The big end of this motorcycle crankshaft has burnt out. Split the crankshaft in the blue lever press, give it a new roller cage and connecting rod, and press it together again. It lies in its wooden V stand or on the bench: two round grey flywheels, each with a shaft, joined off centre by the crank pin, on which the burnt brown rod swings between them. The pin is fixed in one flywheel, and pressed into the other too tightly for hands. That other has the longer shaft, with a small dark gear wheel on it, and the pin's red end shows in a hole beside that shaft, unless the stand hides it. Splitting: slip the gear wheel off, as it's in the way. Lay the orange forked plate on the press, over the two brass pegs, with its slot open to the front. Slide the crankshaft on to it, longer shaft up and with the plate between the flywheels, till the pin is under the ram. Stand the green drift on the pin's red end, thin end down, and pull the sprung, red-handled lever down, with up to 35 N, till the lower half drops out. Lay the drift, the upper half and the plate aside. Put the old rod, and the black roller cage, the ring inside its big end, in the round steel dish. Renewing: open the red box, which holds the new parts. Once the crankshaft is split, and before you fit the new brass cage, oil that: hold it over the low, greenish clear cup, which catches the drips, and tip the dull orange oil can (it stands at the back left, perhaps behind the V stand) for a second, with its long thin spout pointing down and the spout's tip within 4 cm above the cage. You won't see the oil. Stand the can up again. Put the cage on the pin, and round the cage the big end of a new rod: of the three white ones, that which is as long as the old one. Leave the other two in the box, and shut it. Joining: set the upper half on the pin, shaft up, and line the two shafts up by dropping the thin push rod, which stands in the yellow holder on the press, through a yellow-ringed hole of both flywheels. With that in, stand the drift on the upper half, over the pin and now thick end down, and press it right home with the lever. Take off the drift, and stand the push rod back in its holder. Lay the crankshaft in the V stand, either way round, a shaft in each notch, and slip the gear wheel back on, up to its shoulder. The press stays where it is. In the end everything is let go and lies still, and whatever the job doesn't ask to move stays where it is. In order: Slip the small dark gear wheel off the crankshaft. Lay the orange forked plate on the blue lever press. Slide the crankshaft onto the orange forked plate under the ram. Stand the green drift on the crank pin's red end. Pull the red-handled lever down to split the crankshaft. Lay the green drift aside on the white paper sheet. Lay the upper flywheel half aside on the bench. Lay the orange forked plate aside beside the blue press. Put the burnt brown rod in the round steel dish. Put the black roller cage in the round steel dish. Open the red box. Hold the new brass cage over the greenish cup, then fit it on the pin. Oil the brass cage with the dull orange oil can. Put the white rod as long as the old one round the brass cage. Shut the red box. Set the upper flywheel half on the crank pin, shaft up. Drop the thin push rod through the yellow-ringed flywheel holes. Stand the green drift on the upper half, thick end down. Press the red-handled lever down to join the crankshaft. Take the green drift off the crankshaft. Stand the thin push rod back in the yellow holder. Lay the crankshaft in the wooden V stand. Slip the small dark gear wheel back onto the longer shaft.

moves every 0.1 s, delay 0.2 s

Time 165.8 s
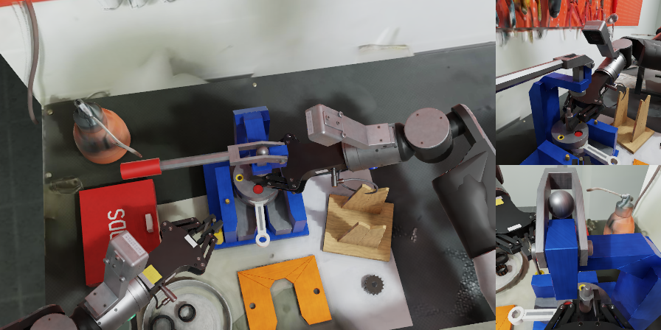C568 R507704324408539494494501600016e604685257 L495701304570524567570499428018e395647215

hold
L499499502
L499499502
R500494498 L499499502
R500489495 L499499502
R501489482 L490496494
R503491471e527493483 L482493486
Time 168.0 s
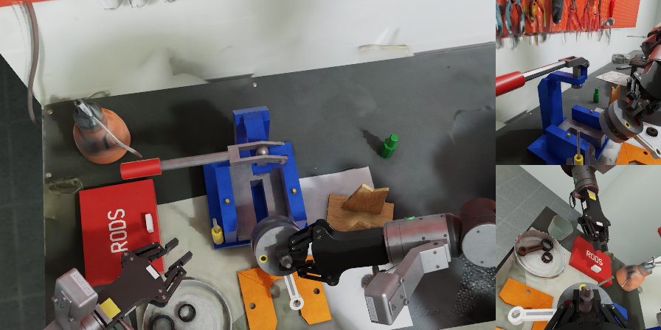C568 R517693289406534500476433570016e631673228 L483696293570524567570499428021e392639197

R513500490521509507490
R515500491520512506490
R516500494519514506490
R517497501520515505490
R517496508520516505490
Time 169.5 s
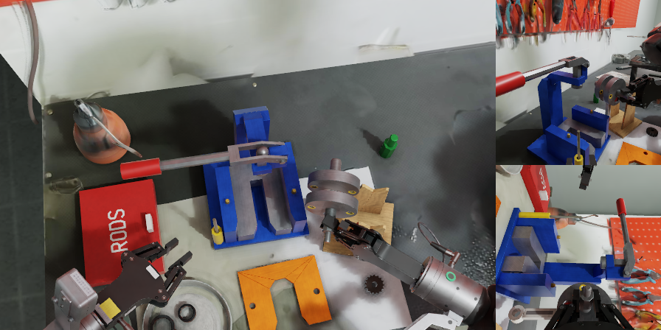C568 R533695303415502553499400501016e619685195 L483696293570524567570499428021e392639197

R498493499
R498493499
R499495500
R500497500
hold
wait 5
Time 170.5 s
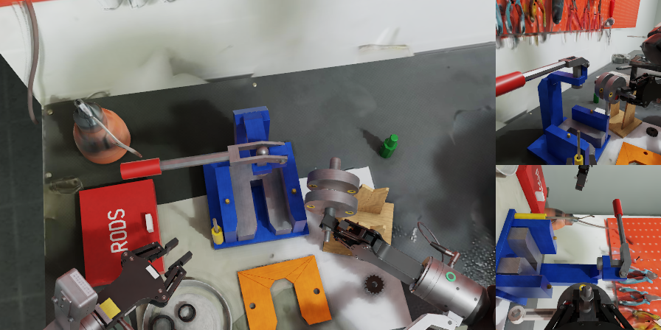C568 R532694303415500553500400500016e620684194 L483696293570524567570499428021e392639197

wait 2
R508501498
R516501497
R523505497
R526507496
R527507496
R527507496
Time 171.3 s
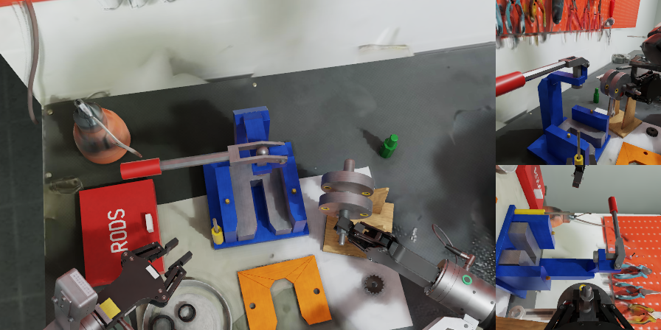C568 R540693301415498553501400499016e621682192 L483696293570524567570499428021e392639197

R520511498
R512516499
R506516499
R503514499
R501511500
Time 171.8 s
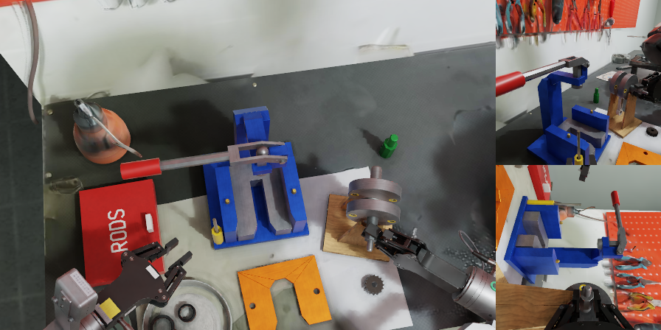C568 R548697300415499553500400499016e623679190 L483696293570524567570499428021e392639197

R501509501
R501506501500500499529
R500503500500500499529
R500504500499500499521
R501507500498500498505
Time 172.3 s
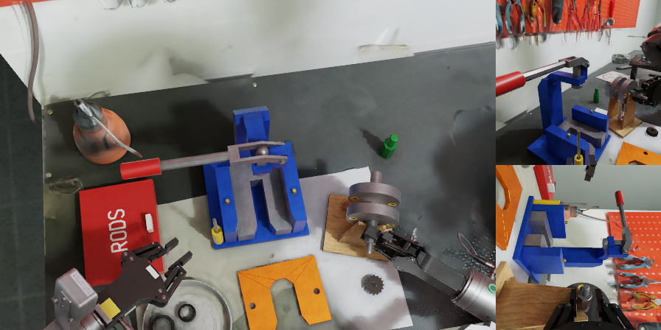C568 R548699300415498553501400498039e622680191 L483696293570524567570499428021e392639197

R501508500
R501508499
R501508499
R501508499
R501508499
R501508499
R501508499
R501507499
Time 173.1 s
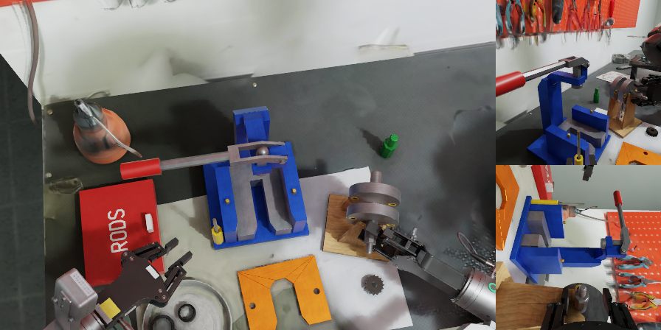C568 R548699300415499553501400499043e622680191 L483696293570524567570499428021e392639197

R501505500
R501503500
R500502500
R500502500
hold
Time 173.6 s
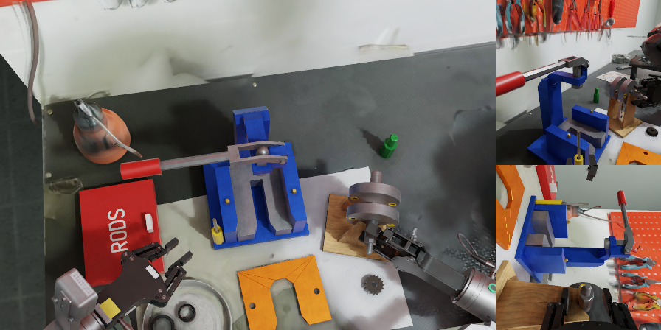C568 R549700300415500553499400500043e623679190 L483696293570524567570499428021e392639197

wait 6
R510500493
R521499486
R521504487495502501500
R515507490490503503500
R508512490482506506500
R505516490474508508500
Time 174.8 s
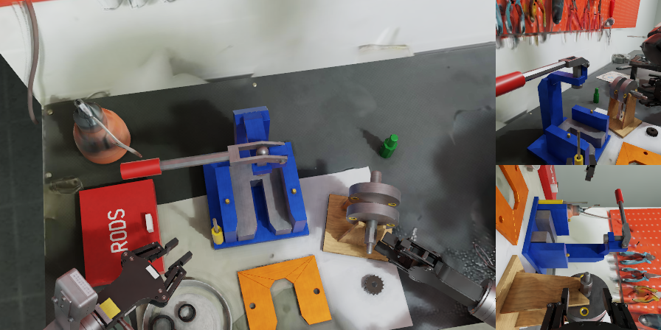C568 R556701296416501555503400507043e625674186 L483696293570524567570499428021e392639197

R503519488471508510500e513472491
R503519488470508510500
R502521486469507509500
R501520486470507509500
R502519487470508510500
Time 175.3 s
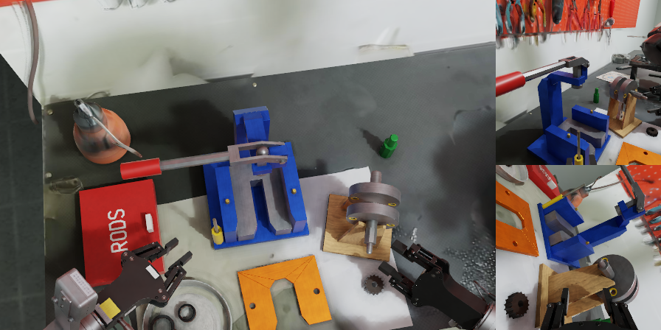C568 R559710292424519563525419554043e629663183 L483696293570524567570499428021e392639197

R502519487470508510500
R502519487470508509500
R502518488470507510500
R502516489471507510500e502496501
R503516490473507509500e499501499
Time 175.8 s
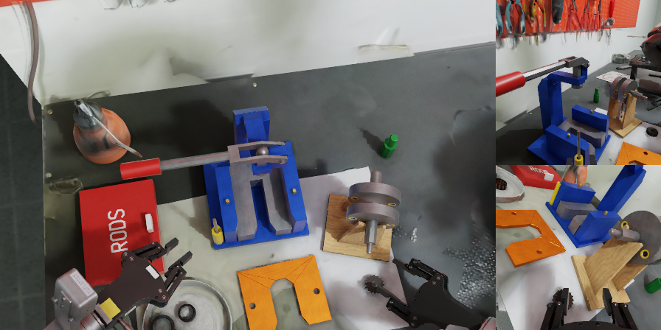C568 R560720286429539558548467581043e634654184 L483696293570524567570499428021e392639197

R502509495481507507500
R502506497487505504500
R500502499493502502500
hold
hold
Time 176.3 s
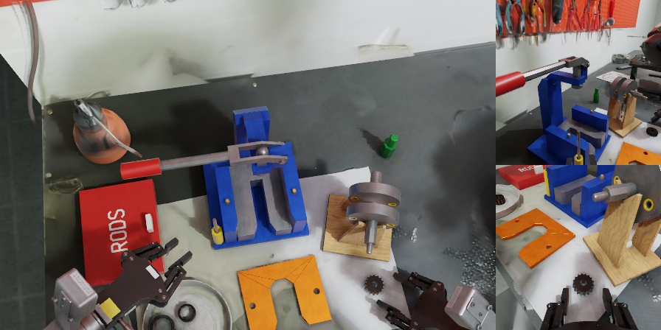C568 R561726283429550550557500582043e635653185 L483696293570524567570499428021e392639197

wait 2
R493503504
R486508508501499500500
R484510509
R487510509
R493506505500500500476
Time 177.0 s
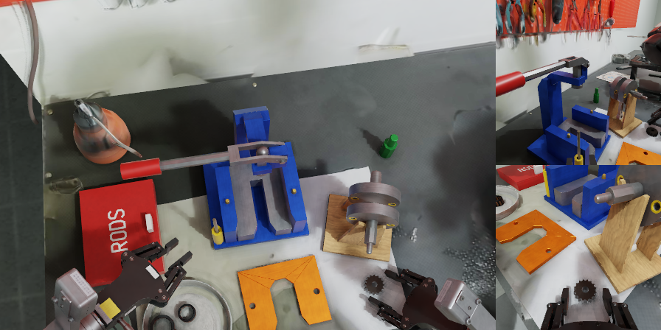C568 R557728285429550549557500582043e636655189 L483696293570524567570499428021e392639197

R498502502500500500476
R501501500500500500484
R501501500500500500489
R501501500500500500489
R501501500500500500489
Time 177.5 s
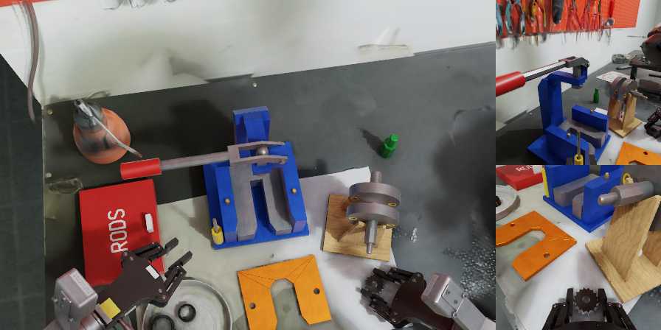C568 R555729287428549549556500583031e636657191 L483696293570524567570499428021e392639197

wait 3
R500492500501500499490
R500482499502500499490
R495479499512498499490
R493484497521496498490
R492487496525496496490
R492486496528497493490
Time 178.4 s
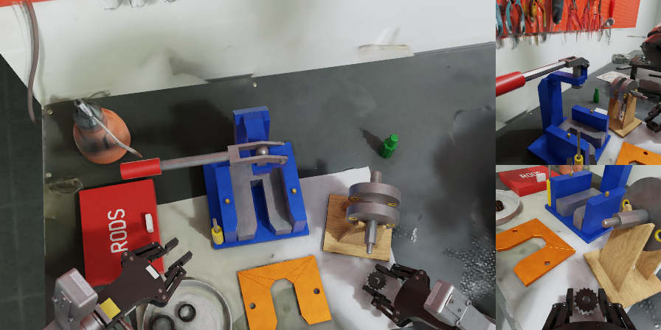C568 R554722287428542555553483583031e635657188 L483696293570524567570499428021e392639197

R491484497529498492490
R491483497529499492490
R492482498529500491490e474518475
R493483498529500491490e472520476
R494481500530499491490
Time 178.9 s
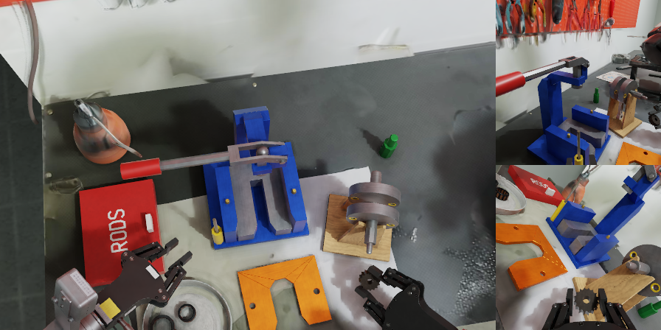C568 R550714285429520568540433562031e627662178 L483696293570524567570499428021e392639197

R495482500529499491490
R497481501529498491490
R498480502529497491490
R500482506524497493490
R500484509519497494490
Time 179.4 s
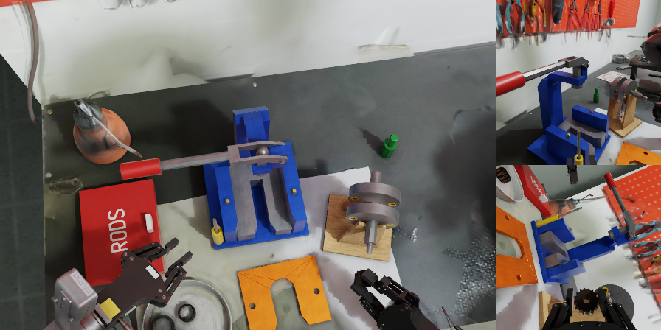C568 R547704284426494568523404517031e618671173 L483696293570524567570499428021e392639197

R501489511512498496490
R502493513507499498490
R502497508503500499490
R500498503
hold
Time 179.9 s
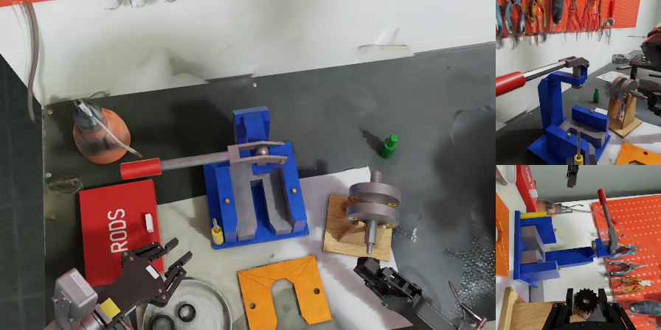C568 R547700289424486563517401498031e617676177 L483696293570524567570499428021e392639197

hold
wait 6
R501499502
R502499503
R502499504
R501501504
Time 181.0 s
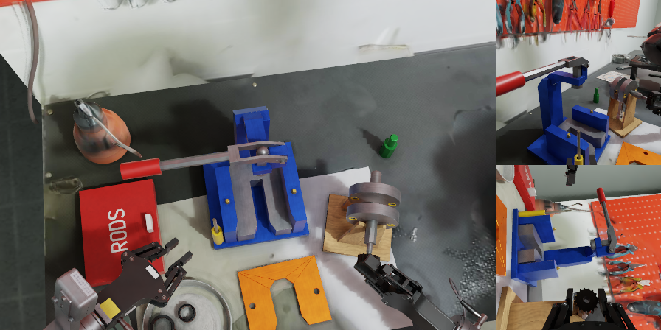C568 R547699290424485564517402498031e617676178 L483696293570524567570499428021e392639197

R501502505
R502502506
R502501504
R502502502
R502502501
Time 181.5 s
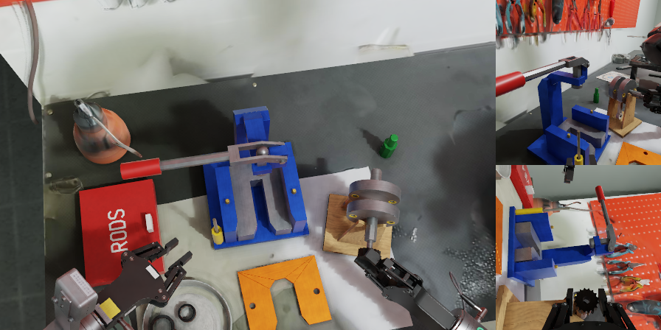C568 R547699291424485563518402498031e617677179 L483696293570524567570499428021e392639197

R502502501
R502502501
R502502501
R502502501
R502502501
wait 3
R500499504
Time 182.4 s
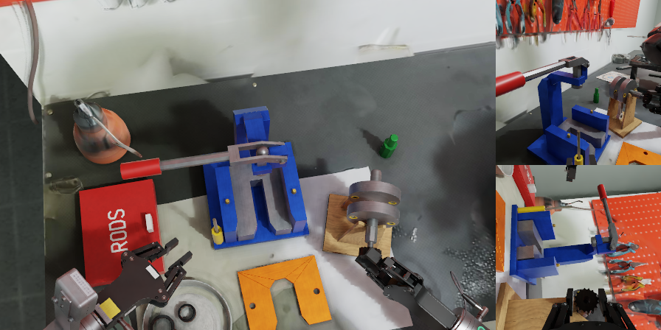C568 R548699292424486563517401498031e617678180 L483696293570524567570499428021e392639197

R501499507
R500500507
R500500506
R499500503
hold
hold
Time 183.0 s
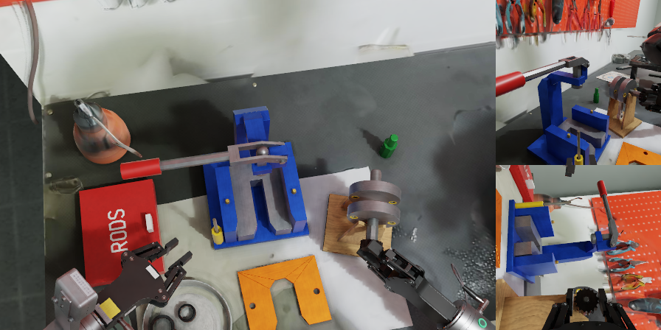C568 R548699295424486563517401498031e617679181 L483696293570524567570499428021e392639197

hold
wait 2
R500500500500500500516
R500500500500500500516
R500500500500500500511
hold
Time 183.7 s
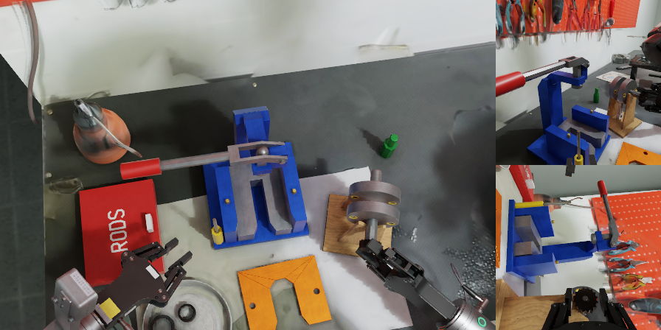C568 R548699295424485564517402498044e618679181 L483696293570524567570499428021e392639197

hold
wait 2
R509502491
R519504483
R522507482
R520508484
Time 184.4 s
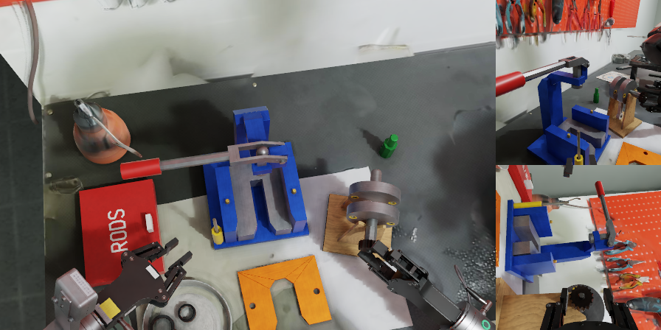C568 R552699292424485563518402497045e618677180 L483696293570524567570499428021e392639197

R511505490
R504503497
hold
hold
hold
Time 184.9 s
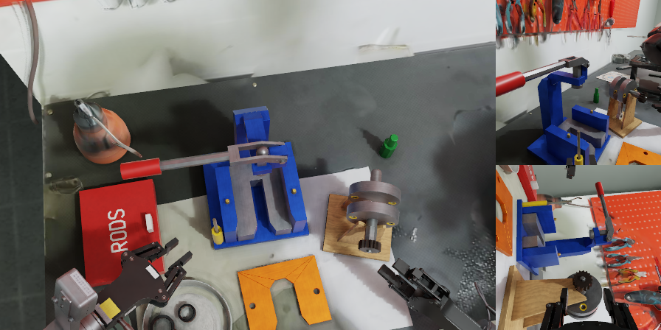C568 R557701288424486563517401498045e619673177 L483696293570524567570499428021e392639197

hold
hold
hold
hold
hold
